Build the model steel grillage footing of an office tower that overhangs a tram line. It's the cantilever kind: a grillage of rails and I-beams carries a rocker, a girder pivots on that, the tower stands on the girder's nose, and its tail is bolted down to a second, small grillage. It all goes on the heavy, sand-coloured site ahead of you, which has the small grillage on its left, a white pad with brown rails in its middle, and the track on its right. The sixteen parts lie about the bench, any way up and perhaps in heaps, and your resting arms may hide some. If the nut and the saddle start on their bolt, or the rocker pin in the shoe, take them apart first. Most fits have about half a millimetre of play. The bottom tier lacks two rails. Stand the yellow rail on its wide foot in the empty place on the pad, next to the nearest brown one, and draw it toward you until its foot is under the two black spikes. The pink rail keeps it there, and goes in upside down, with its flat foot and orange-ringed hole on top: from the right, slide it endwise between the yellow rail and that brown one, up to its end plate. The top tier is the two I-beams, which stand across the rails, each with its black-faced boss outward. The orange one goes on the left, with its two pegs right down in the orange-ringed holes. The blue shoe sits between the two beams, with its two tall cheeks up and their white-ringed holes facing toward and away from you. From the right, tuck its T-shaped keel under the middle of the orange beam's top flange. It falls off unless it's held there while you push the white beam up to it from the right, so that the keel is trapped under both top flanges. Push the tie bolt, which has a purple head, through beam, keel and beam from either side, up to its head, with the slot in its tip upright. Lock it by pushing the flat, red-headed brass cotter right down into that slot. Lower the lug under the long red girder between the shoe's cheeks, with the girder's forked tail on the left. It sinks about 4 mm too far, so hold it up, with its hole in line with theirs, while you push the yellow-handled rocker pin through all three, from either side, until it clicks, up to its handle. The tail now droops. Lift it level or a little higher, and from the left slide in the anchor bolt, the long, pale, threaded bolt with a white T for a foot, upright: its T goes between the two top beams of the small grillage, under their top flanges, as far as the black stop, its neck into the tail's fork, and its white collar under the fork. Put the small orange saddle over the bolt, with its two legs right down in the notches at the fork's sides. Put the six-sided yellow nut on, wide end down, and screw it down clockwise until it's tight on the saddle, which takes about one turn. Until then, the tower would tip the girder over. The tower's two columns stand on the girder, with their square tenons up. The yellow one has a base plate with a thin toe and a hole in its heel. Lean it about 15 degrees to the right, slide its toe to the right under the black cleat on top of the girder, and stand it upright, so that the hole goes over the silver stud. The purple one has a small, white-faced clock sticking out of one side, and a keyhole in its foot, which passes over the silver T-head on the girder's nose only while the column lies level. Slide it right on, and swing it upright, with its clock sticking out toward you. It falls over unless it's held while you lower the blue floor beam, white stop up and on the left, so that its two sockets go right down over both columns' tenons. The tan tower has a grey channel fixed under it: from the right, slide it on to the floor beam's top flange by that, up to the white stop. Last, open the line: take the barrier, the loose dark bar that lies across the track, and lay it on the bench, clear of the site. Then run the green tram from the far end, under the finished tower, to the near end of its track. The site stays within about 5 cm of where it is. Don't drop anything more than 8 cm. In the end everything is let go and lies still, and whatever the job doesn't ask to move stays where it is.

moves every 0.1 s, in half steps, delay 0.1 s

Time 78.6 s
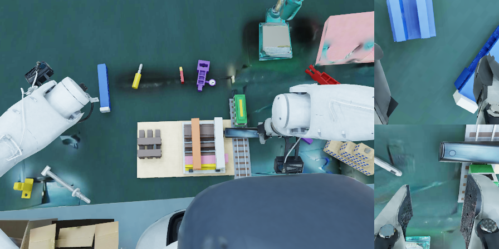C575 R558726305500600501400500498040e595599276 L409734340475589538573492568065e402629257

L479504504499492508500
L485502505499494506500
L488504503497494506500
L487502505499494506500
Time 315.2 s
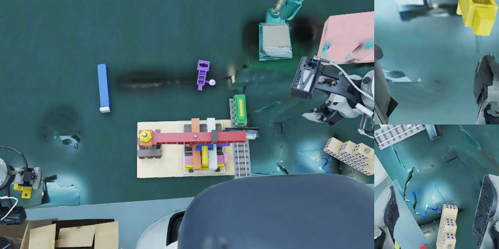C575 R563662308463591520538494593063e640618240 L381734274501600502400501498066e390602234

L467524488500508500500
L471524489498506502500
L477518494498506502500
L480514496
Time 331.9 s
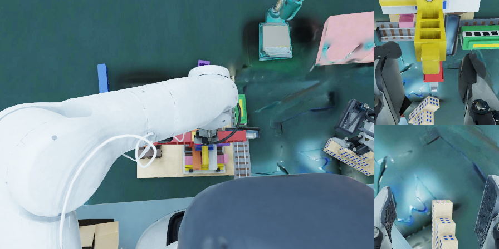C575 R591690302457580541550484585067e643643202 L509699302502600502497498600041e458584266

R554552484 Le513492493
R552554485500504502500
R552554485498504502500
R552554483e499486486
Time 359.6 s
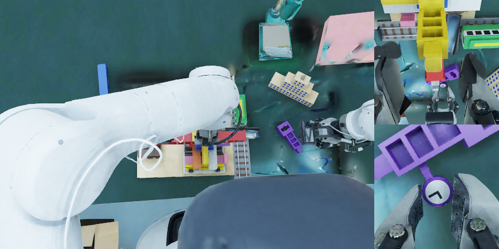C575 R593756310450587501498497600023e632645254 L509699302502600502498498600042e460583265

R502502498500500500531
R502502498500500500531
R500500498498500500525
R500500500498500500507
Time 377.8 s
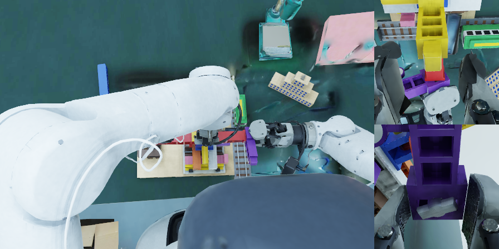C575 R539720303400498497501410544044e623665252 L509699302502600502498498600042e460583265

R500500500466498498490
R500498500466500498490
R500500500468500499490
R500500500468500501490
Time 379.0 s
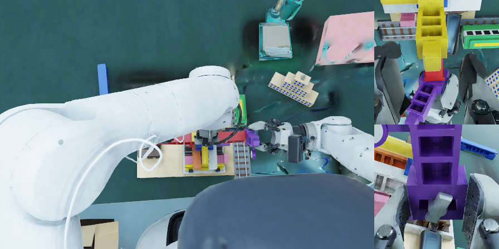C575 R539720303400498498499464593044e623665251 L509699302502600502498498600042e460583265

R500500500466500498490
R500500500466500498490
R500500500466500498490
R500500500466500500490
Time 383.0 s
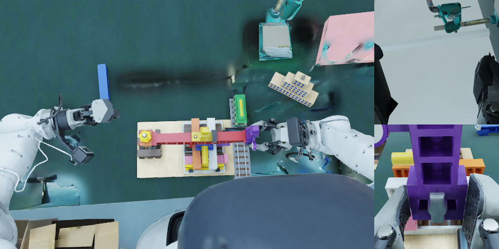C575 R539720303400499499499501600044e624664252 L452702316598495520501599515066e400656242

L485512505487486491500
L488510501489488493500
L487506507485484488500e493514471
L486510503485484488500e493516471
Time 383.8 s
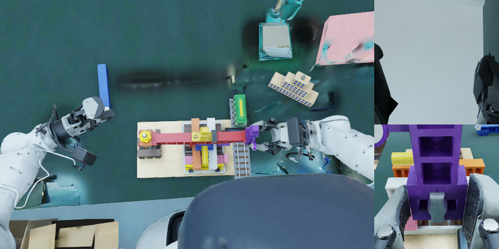C575 R539720303400499499499501600044e624664252 L446705319590488543515599498066e398660235

L490506503489488491500
L494506499492492495500
hold
hold
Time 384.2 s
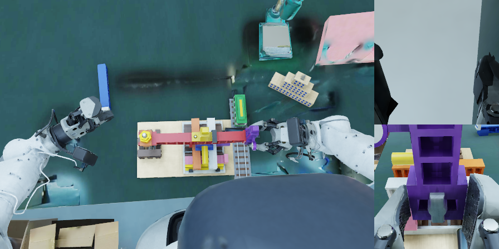C575 R539720303400499499499501600044e624664252 L445706320586486549519598494066e397660233

hold
hold
L489506505491490493500
L481510510481480486500
L479514508476476483500
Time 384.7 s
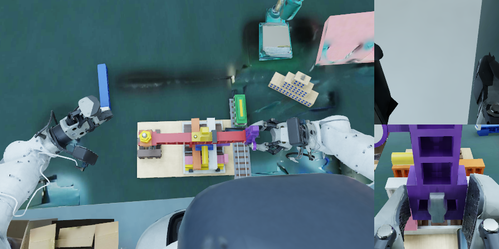C575 R539720303400499499499501600044e624664252 L443707322581486556525596489066e396660231

L479512508476476483500
L481512508478476484500
L481514508478476484500
L483514506476476483500
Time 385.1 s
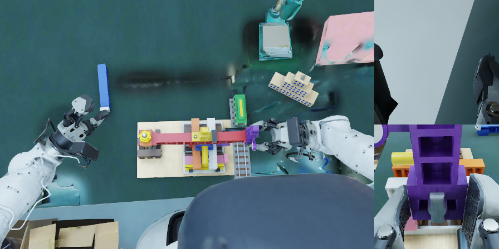C575 R539720303400499499499501600044e624664252 L438709324569487571537591480066e394659226

L481512508475476485500
L483512508475478485500
L485514508476476483500
L485514508475476485500
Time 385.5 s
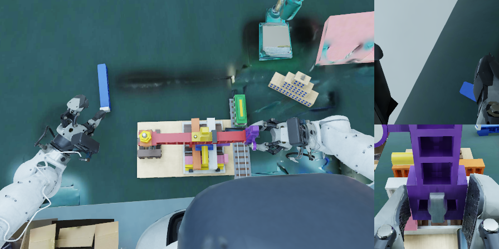C575 R539720303400499499499501600044e624664252 L433712327551496586554580472066e391656221

L487512509475478485500
L485512510475478485500
L487512509475476485500
L489512509475476485500e495496485
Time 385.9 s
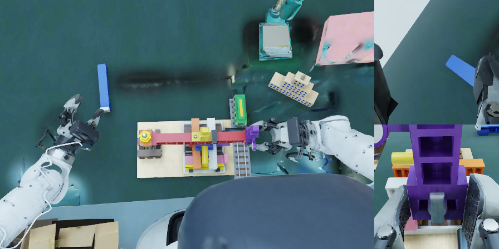C575 R539720303400499499499501600044e624664252 L429716330534509593567568469066e389653219

L491512509475478485500e497498488
L489514511475478485500
L491514511475478485500
L495514514475476485500
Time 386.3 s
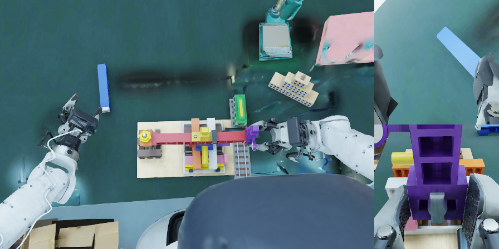C575 R539720303400499499499501600044e624664252 L426721331519525595579554470066e388652217

L496510516477478486500
L498510516477478486500
L498512516475478485500
L502512518478478484500
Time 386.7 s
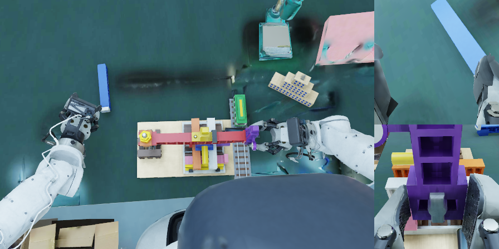C575 R539720303400499499499501600044e624664252 L424725333507540591587541475066e388652219

L502512518478478484500
L504516519475478485500
L506514521477478486500
L508516521477478486500
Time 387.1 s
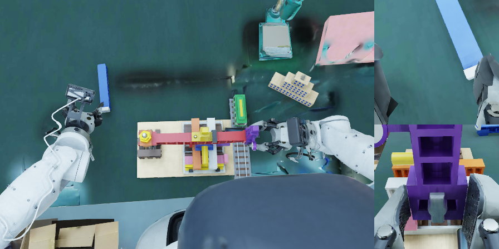C575 R539720303400499499499501600044e624664252 L424730336497559581596525485066e391655224

L506520521475478485500
L508520521478478484500
L510520521478478484500e531528533
L512522519477480486500
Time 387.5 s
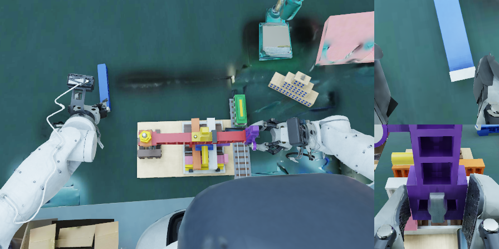C575 R539720303400499499499501600044e624664252 L425736338493572569599514496066e395658230

L512518519481482486500
L508514517485486490500
L506510515489488493500
L507508511493490493500
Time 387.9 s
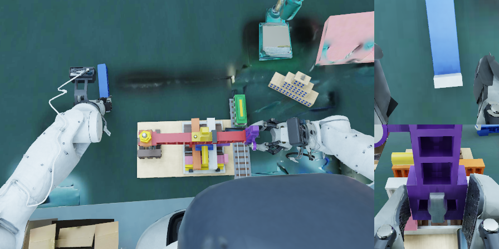C575 R539720303400499499499501600044e624664252 L428740340492582557600506506066e400662236

L507506511495492493500
L505508509492492495500
L505506509492492495500
L507506509492494495500
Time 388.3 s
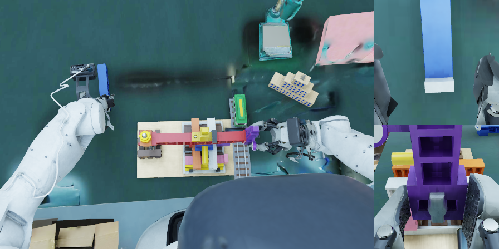C575 R539720303400499499499501600044e624664252 L429743341492586551599502512066e403663239

L503504508496496496500
L501500508
L500498504
L502498502
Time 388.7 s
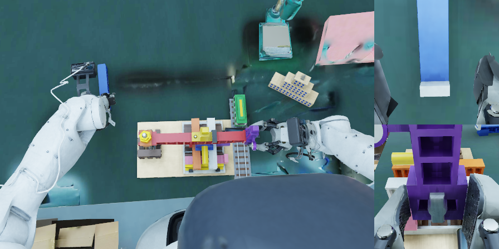C575 R539720303400499499499501600044e624664252 L429744342493587549599501514066e405664241

L502498502
L502498502
L502498502
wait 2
L501510506500500500491
L501518512500500500491
L497522514500500500494
L494522515
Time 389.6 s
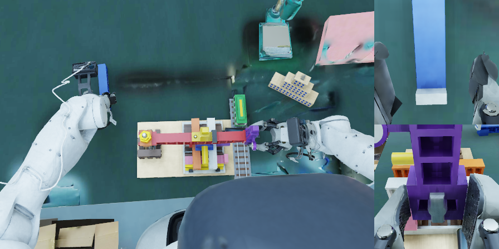C575 R539720303400499499499501600044e624664252 L430746344494587549599500514058e407665242

L494528515
L496528516
L497524514
L495518512
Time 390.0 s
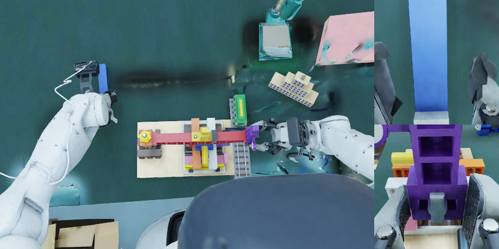C575 R539720303400499499499501600044e624664252 L429752347494587549599500514057e410667244

L495510508
L495508506
L497510508
L497512508
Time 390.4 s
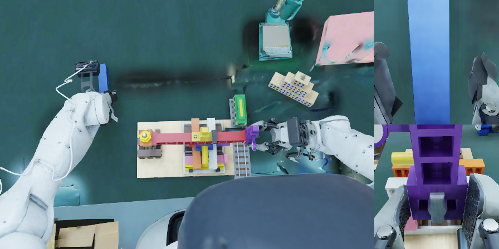C575 R539720303400499499499501600044e624664252 L429754348493587549599500514057e413667246

L497510506
L497508506
L497508506
L498504504
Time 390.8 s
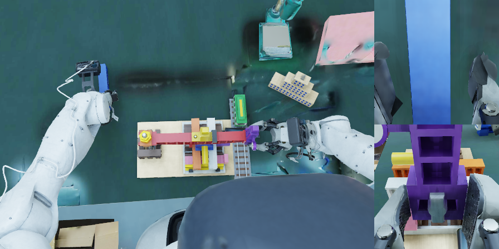C575 R539720303400499499499501600044e624664252 L429756349493587549599500514057e414668247

hold
L498500502500500502460
L498500502500500502460
L500500502500500502460
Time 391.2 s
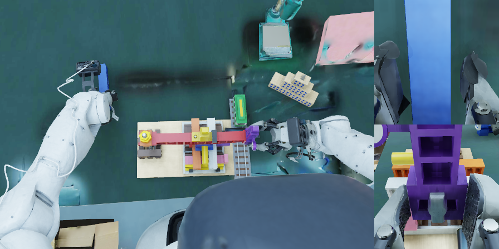C575 R539720303400499499499501600044e624664252 L429756349493587549599500514030e415668247

L498500502500500502471
L498500500500500500471
L498500500500500500471
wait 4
L498478498
L498458498
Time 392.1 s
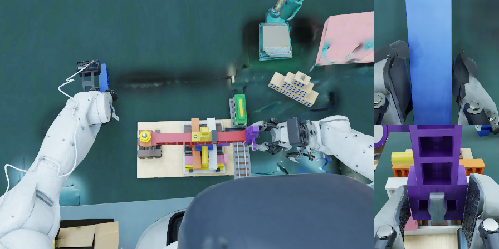C575 R539720303400499499499501600044e624664252 L429755349493587549599500514030e413667247

L511432495500504500490
L523414490500506500490
L546406483502522500490
L565410475502536500490
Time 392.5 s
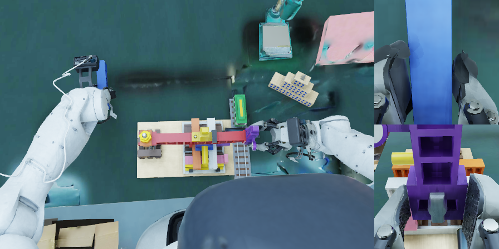C575 R539720303400499499499501600044e624664252 L432742347495587548600501510030e407663245

L574418468502540500490
L576424466502540500490
L578430466500540500490e483484490
L578434466500540500490e488488495
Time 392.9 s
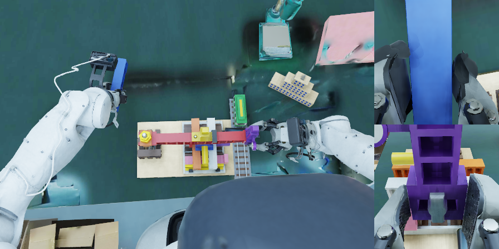C575 R539720303400499499499501600044e624664252 L449724338510587547597501477030e400656242

L578438466502540498490
L574440466502540500490
L574444466500538500490
L576446466502538500490
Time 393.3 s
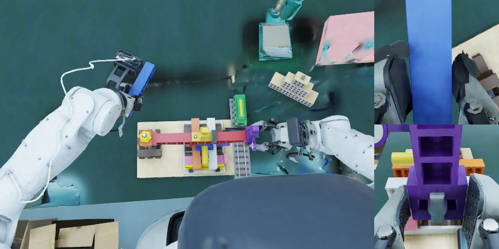C575 R539720303400499499499501600044e624664252 L463714332522587543589500453030e399654242

L570452469502536500490
L563458470500532500490
L551466477500524500490
L553466477502526500490e512504515
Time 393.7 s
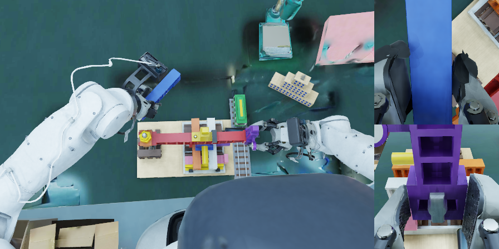C575 R539720303400499499499501600044e624664252 L478704324533587536573500432030e400652246

L557464474500530500490e516502518
L553466477500524498490
L550466479502524498490
L555464476502530500490
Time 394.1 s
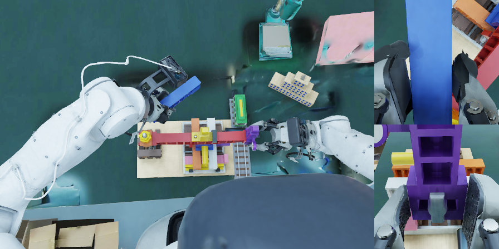C575 R539720303400499499499501600044e624664252 L487699319539587530561500421030e403652249

L550468479500526500490
L551472477500526500490
L555472474500528500490
L548474479502524500490e517476530
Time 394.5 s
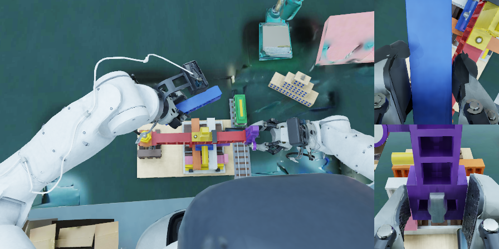C575 R539720303400499499499501600044e624664252 L500692313545587520541500409030e407650255

L548478479502524500490e519470532
L555478476502530502490
L548480479500524500490
L544486481500522500490
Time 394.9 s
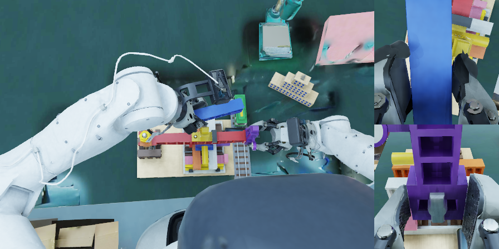C575 R539720303400499499499501600044e624664252 L510688308548587512523500403030e412646260

L542494480500526502490
L542494480500524500490e525472527
L525496491500512500490e510468519
L510508497502506502490
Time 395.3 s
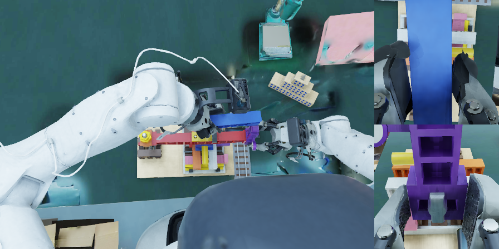C575 R539720303400499499499501600044e624664252 L517687304550587504509500400030e416644264

L510518497502506502490
L511522495
L509518495498504500490
L507516495e504492504
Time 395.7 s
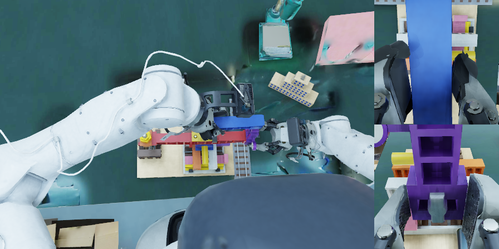C575 R539720303400499499499501600044e624664252 L519690303549587503505501400030e418643265

L506514497500502500490e502490504
L504512498
L504510498500502500490
L506510499
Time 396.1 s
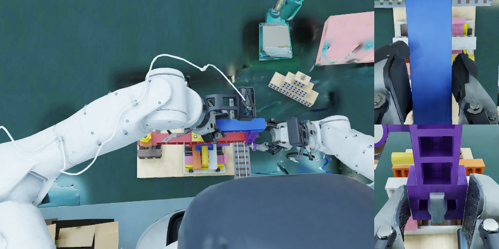C575 R539720303400499499499501600044e624664252 L520692302549587502503501400030e418643266

L504508500
hold
hold
hold
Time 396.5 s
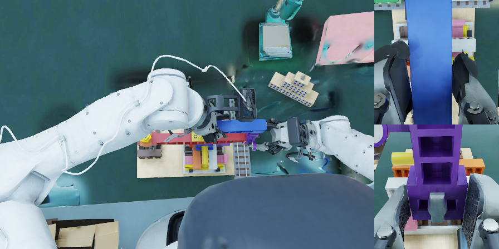C575 R539720303400499499499501600044e624664252 L521693302549587502503500400030e419643266

L498502500501502508490
L498504500500500516490
L500498500501500510490
hold
hold
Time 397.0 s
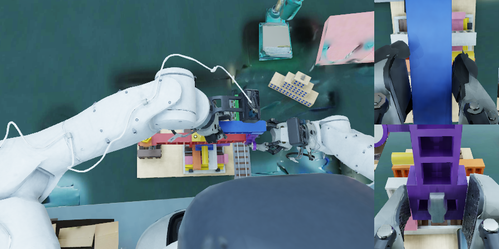C575 R539720303400499499499501600044e624664252 L521694302544590502502501400030e421642268

hold
R502498500500498500505 L498502502500500500505
L498506502
L498506502
L498504500
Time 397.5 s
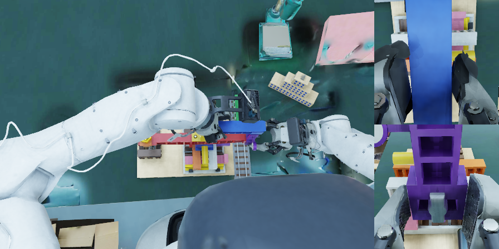C575 R539720302400499498498501600044e623664252 L521694302544590502502501400030e421642268

L498506502
L498510502
L498512500e498490502
L500512500e498488502
L498510500
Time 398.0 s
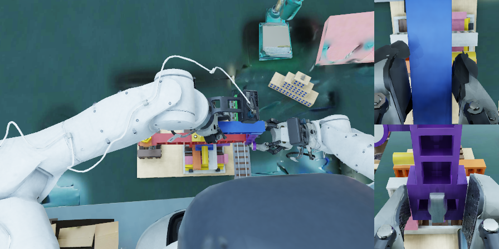C575 R539720302400499498498501600044e623664252 L521696302544590502502501400030e421641268

Re499490510 L500510500
Re499490510 L500506500
L500504500
hold
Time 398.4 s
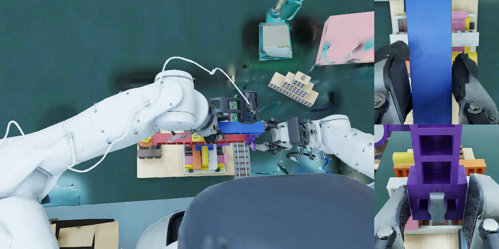C575 R539720302400499497497501600044e623663253 L521697302544590502502501400030e421641268

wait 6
L500504500
L500508500
L500508498
L500508498
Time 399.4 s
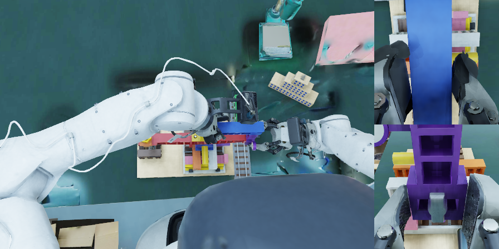C575 R539720302400499498498501600044e623663253 L521698302544590502502501400030e421641268

L500508498
L500508498
L502506498
L504508498
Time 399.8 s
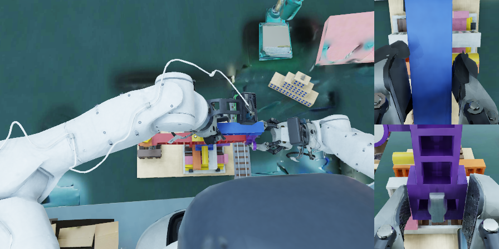C575 R540720303400499498498501600044e623663253 L521699302544590502503501400030e421642268

L502508498
L502506498
L500506496
L500506496
L500506496
L500506496
L500506496
L500506496
L500506496
L500506496
L500506496
L500506496
L500506496
L500506496500498502500
L500508496499498506500
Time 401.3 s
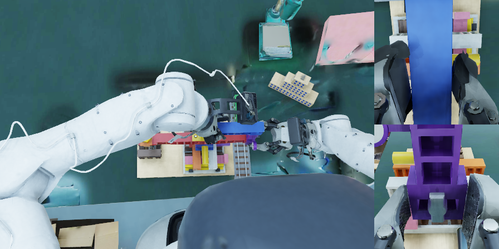C575 R540720303400499498498501600044e623663253 L521699303544590502503501400030e421642268

L500508496
L500506496
L500506496
L500506496
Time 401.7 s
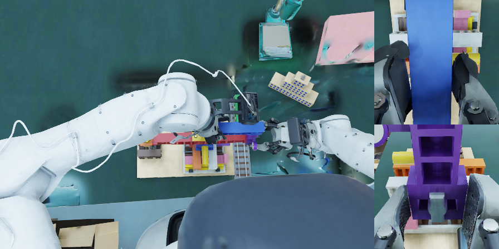C575 R540720303400499498498501600043e623663253 L521700303542591503503502400030e422642268

L500506496
L500506496
L500506496
L498506496
L498506496
L500506498
L500506498
L498506496
L498506496
L498506496498498504500
L498506498499498508500
L500506498
L500506498
L500504498
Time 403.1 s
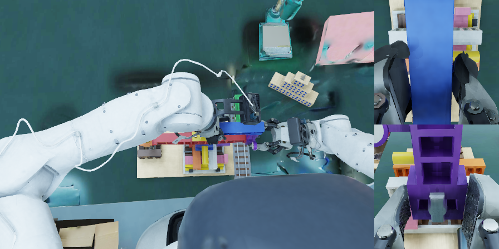C575 R540720303400499498498501600043e623663253 L521700303539592503504502400030e423641269

L500504498
L500504498
L500504498
L500504498
L500504498
L500504498
L500504498
L500504498
L500504498
L498504498
R500500500500500498515 L500504498498500500514
R500500500500500498515 L500504498498500500514
R504508500500500496511 L500500498500500500509
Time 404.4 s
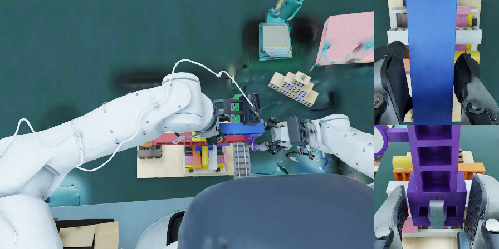C575 R539718303400497497497500600056e623663253 L521701302539592502504501400042e423641269

R506514499
R506514499
R506514499
R506514499
R506514499
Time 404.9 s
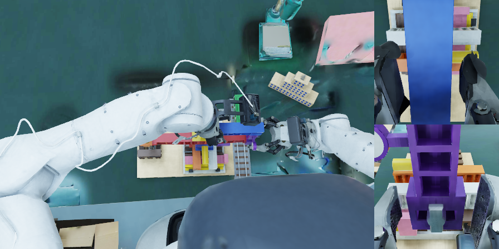C575 R539718303400498497497500600058e624663253 L521701302539592502504501400043e423642269

R506510499
R506508499
R504506498
R502504498
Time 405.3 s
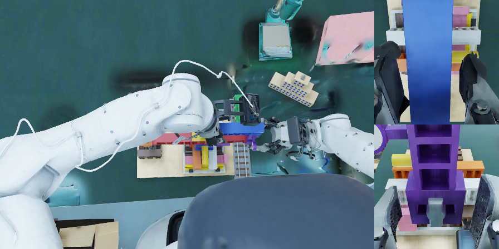C575 R539719303400499498498500600058e624662253 L521701302539592502504501400043e423641269

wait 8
R518502500 L492482499
R536502502 L484462500
R559498512 L488450499507502493500
R568492519500502498500 L495446493511504487500
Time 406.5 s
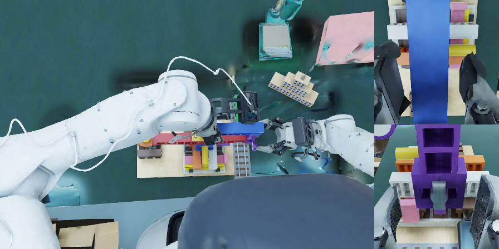C575 R544719302400499497497501600058e624662253 L519696302540592503504501400043e421640268

R548494517 L497464492507504491500
R543492527497510490509 L511484491511504489500
R550486537495516485509 L524496486516506484500e480508484
R554478542499518486506 L524500480514506481500
